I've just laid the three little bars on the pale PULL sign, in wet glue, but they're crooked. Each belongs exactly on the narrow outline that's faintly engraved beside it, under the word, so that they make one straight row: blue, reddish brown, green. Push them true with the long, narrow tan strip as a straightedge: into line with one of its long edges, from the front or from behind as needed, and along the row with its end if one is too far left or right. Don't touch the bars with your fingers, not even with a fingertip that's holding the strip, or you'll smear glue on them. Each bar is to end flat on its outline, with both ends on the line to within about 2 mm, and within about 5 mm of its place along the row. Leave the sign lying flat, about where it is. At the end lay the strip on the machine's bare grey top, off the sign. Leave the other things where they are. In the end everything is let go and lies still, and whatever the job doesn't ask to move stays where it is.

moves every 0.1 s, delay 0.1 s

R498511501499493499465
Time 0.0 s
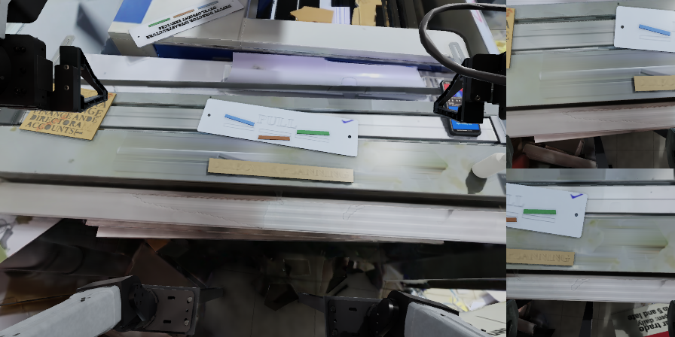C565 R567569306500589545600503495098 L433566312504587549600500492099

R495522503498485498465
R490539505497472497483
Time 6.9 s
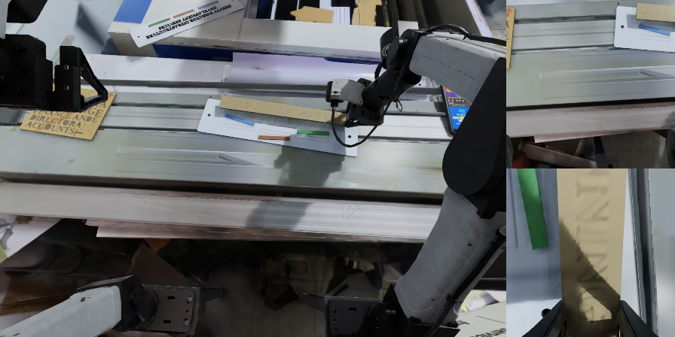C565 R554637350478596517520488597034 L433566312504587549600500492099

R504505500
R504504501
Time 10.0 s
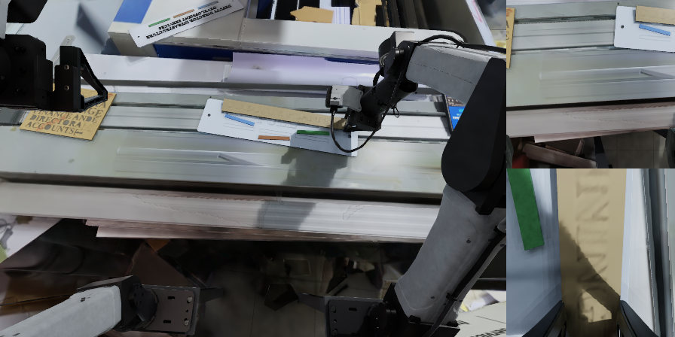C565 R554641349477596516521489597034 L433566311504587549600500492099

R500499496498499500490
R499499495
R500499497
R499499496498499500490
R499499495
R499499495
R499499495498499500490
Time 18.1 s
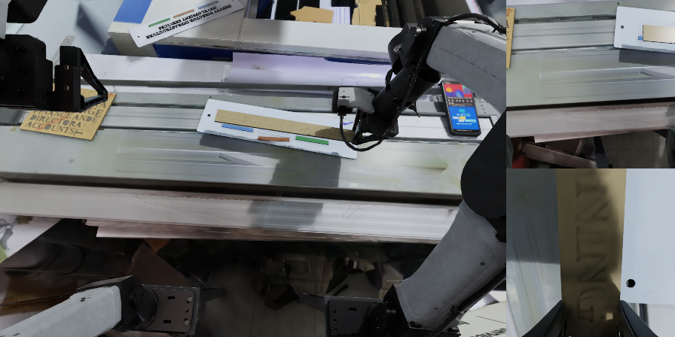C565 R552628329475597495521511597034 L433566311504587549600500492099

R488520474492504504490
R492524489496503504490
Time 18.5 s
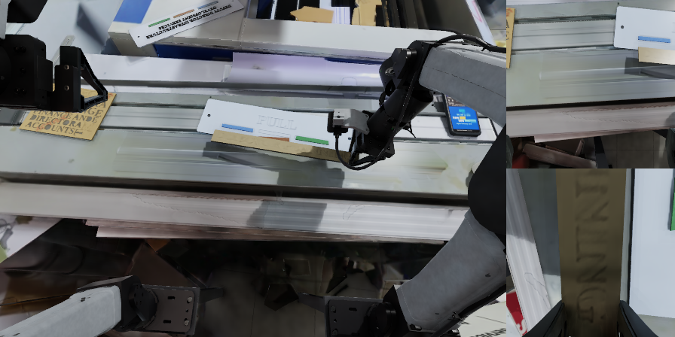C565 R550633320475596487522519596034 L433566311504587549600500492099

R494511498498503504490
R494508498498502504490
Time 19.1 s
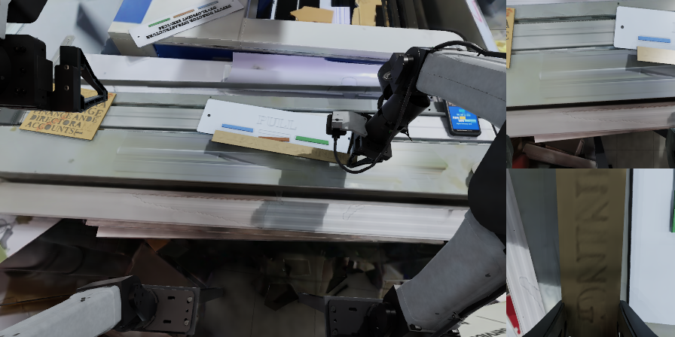C565 R550635320474596488523518595034 L433566311504587549600500492099

R497506499498501502490
R498504499
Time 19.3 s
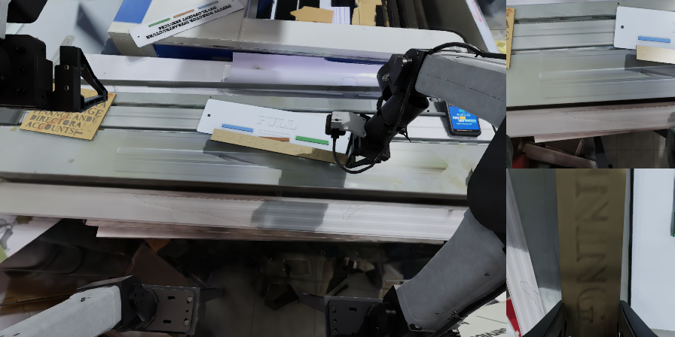C565 R549636320472595487524520595034 L433566311504587549600500492099

R499502499
hold
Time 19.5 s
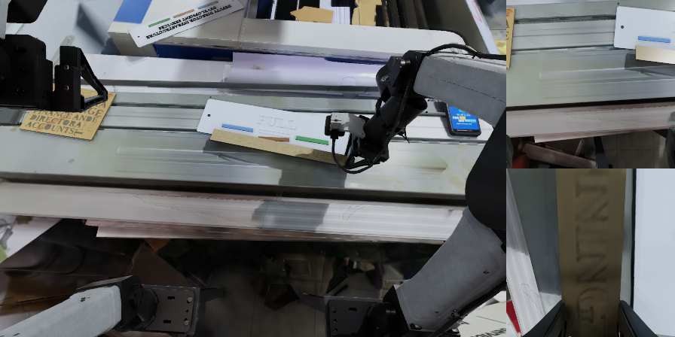C565 R549636320472595487524521595034 L433566311504587549600500492099

hold
hold
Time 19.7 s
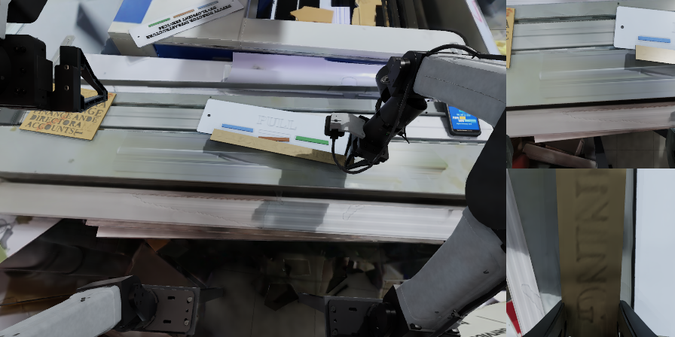C565 R549636320471595487524521595034 L433566311504587549600500492099

hold
R499504501
R499507501
R499509500
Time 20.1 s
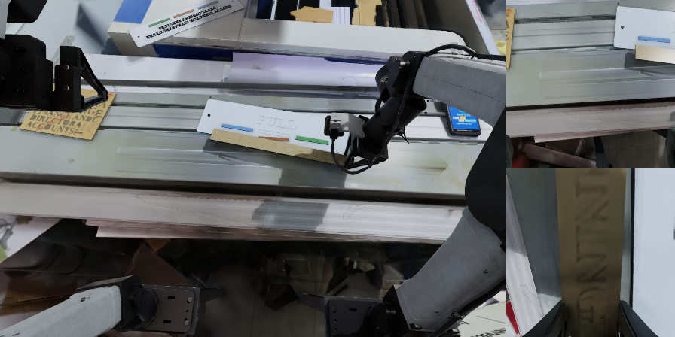C565 R548637320472595487524520595034 L433566311504587549600500492099

R500508499
R500505499
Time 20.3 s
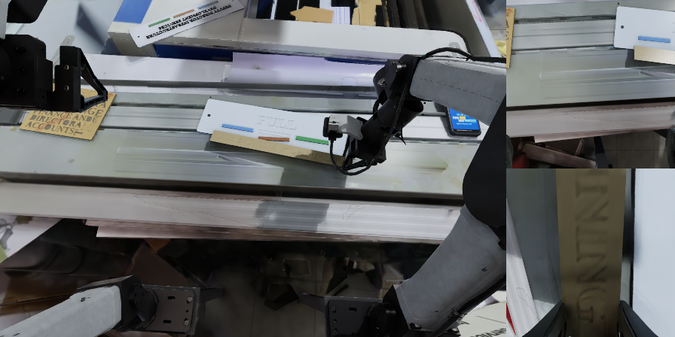C565 R548639320472595487524520595034 L433566311504587549600500492099

R500504499
R500502499
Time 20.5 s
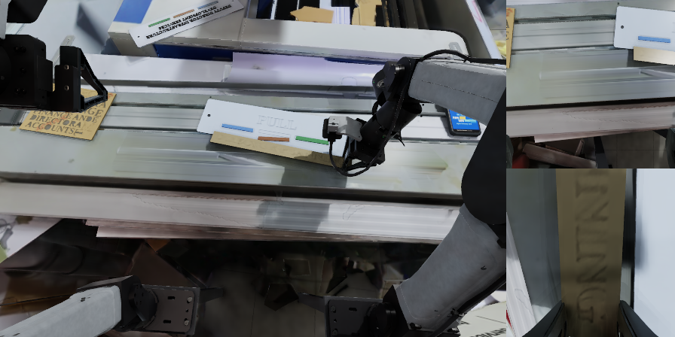C565 R548640320472595487524521595034 L433566311504587549600500492099

hold
hold
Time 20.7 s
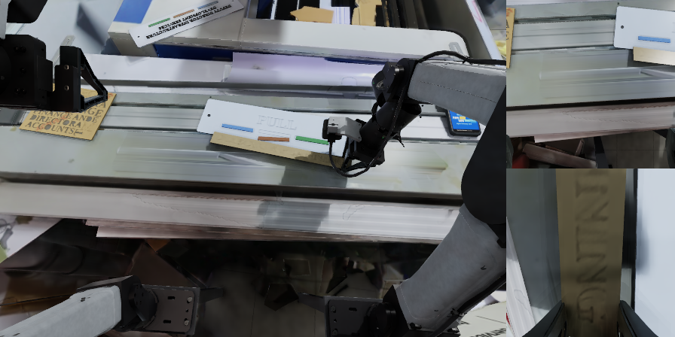C565 R548640320472595487524521595034 L433566311504587549600500492099

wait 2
R500500501
R501500502501499499490
R501500503
R502500504
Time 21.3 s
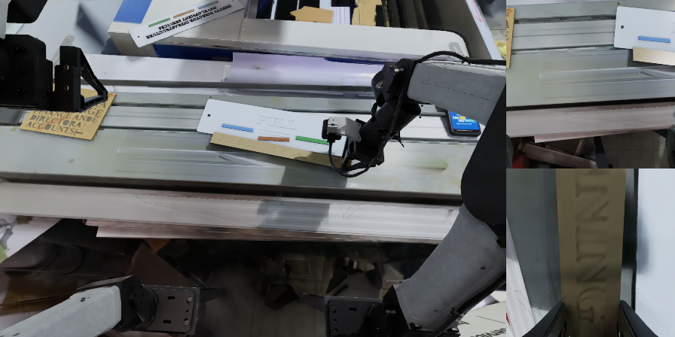C565 R548640320472595487524521595034 L433566311504587549600500492099

R502500504502499499490
R503500505502499498490
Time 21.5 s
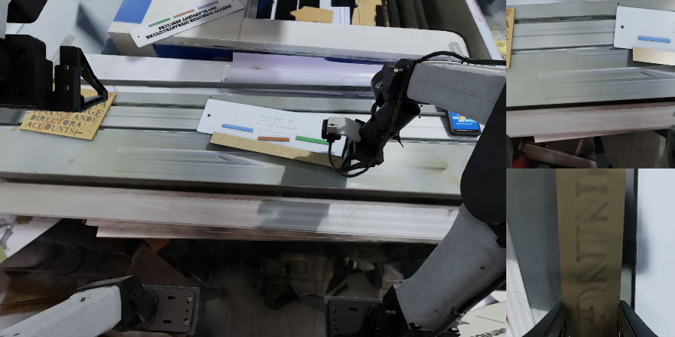C565 R548640320471595487524520595034 L433566311504587549600500492099

R503499505503498498490
R503499505502498498490
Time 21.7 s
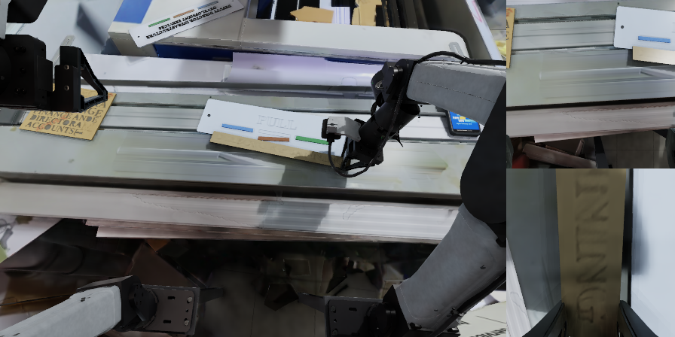C565 R548640321471595488524520595034 L433566311504587549600500492099

R504499505502498498490
R504499505503498498490
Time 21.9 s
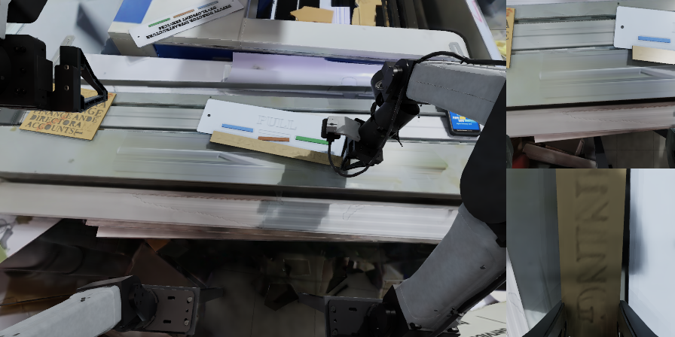C565 R548640321472595488524519595034 L433566311504587549600500492099

R504499506503498498490
R504499505503497498490
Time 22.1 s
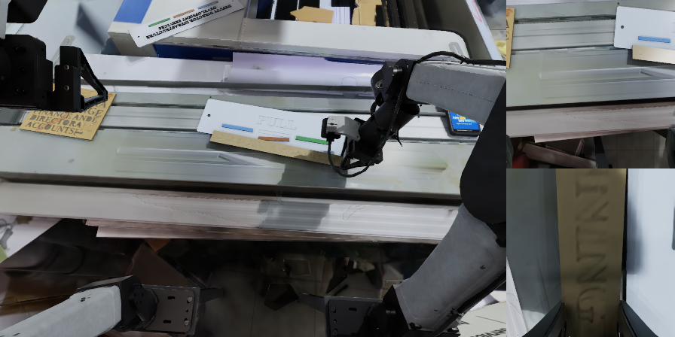C565 R548641321472595489524518595034 L433566311504587549600500492099

R504499505503497498490
R504499505503497498490
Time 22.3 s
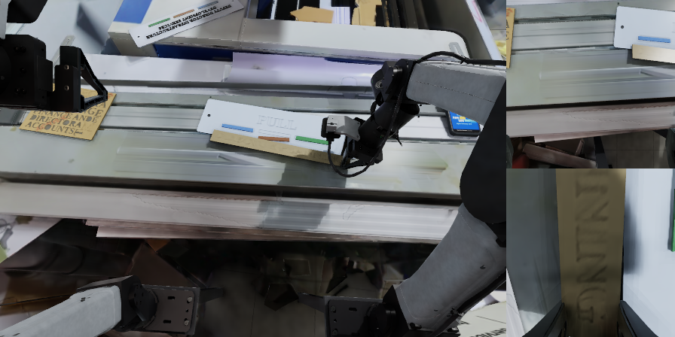C565 R548641322472595490524517596034 L433566311504587549600500492099

R504499505503497498490
R504499505503497498490
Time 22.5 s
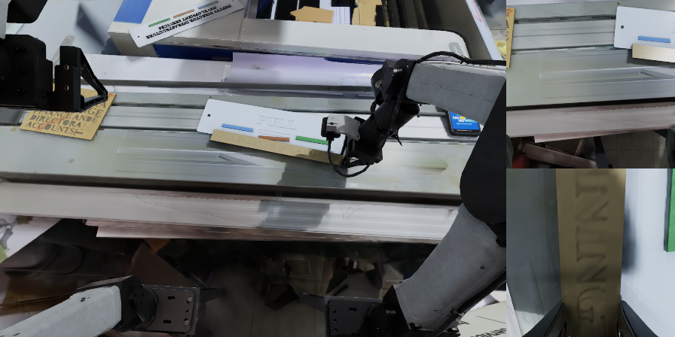C565 R548641322472596491523516596034 L433566311504587549600500492099

R505499505503497498490
R505499504503497498490
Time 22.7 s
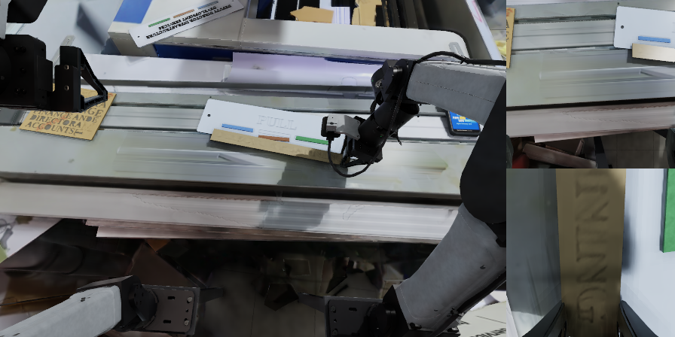C565 R548641323472596491523515596034 L433566311504587549600500492099

R505499504503497497490
R505499504503497497490
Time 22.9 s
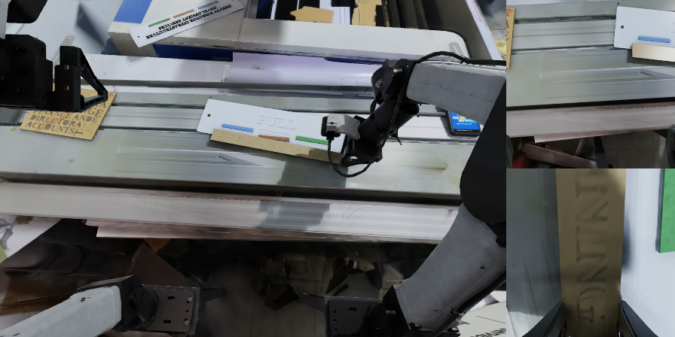C565 R548641324472596492523514596034 L433566311504587549600500492099

R505499504502497498490
R504499504502497498490
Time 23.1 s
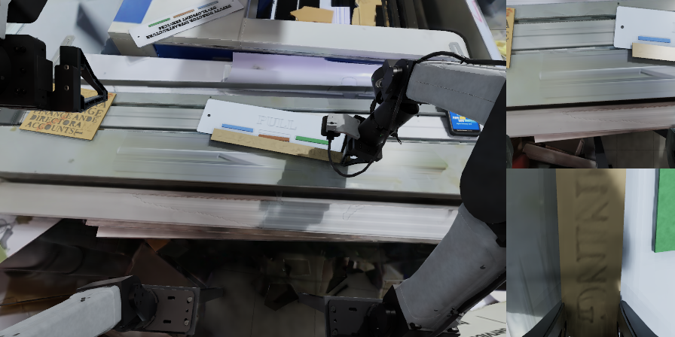C565 R548641324473596493522513597034 L433566311504587549600500492099

R505499504503497498490
R505499505503497498490
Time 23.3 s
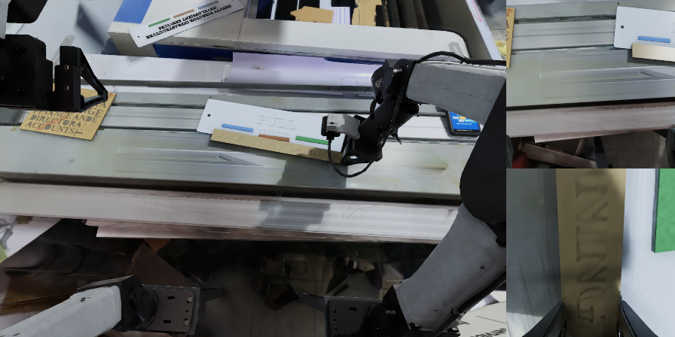C565 R548641324473596493522513597034 L433566311504587549600500492099

R505499505503497498490
R505499504502498498490
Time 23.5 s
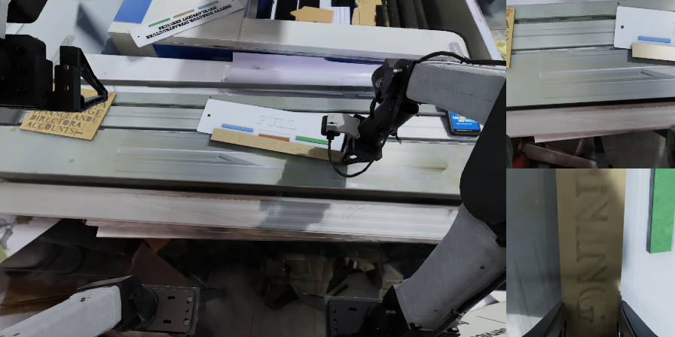C565 R548641325473596494521512597034 L433566311504587549600500492099

R505499505503498497490
R505499505503498497490
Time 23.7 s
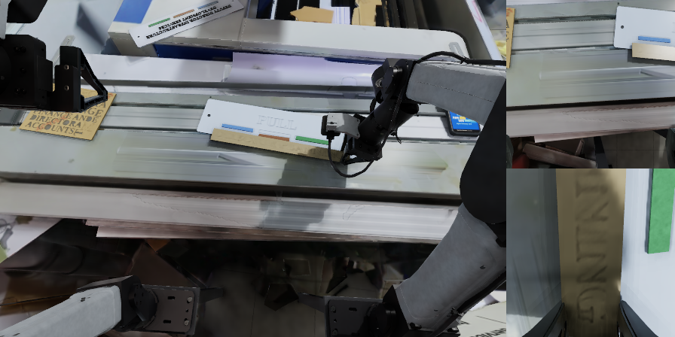C565 R549641325473596495521511597034 L433566311504587549600500492099

R505499505502498498490
R505499504502498498490
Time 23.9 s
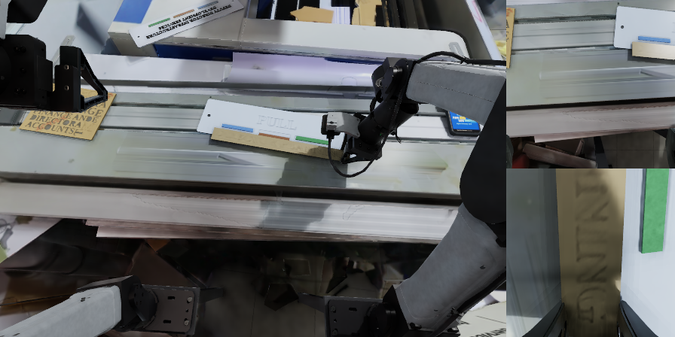C565 R549641326473596496521510597034 L433566311504587549600500492099

R505499505503498498490
R505499505503498498490
